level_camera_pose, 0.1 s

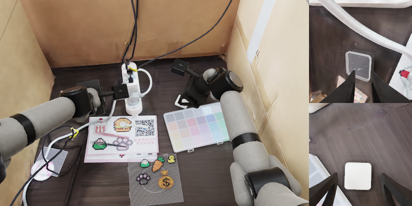R 97 789 572, -48 85 21, 42 1 91, 59. L -181 783 546, 2 87 49, 21 48 -85, 21. Camera 827, 0 82 57, 100 0 0
R524697393452585521542501591059 L455696386502587549521548415021

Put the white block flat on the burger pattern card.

R524697393452585521541501591060 L454693386503589546521544413021
